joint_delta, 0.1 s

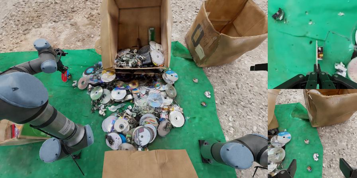R joints -73 -54 -112 -76 82 15, 376 -536 436, 49 1 -87, 0 -100 -1, 88. L joints -65 -107 -109 -50 99 31, 551 633 95, 1 17 -99, -9 -98 -17, 3. Camera 63 31 895, 40 2 -92, 2 -100 -2

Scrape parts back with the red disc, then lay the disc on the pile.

L429523473493506429497
